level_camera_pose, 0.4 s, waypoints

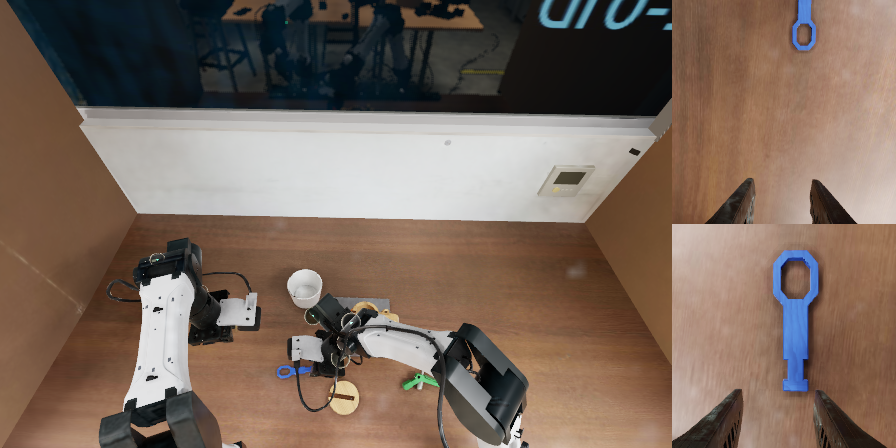R -47 844 282, -48 88 -7, -7 4 100, 33. L -220 686 298, 21 98 3, 8 1 -100, 26. Camera 889, 1 75 66, 100 -1 0
R488711321452588493493504600033 L445671325521598503508501400026

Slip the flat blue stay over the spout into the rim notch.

R482713322450586495491501600034 L445672325521598503508501400026
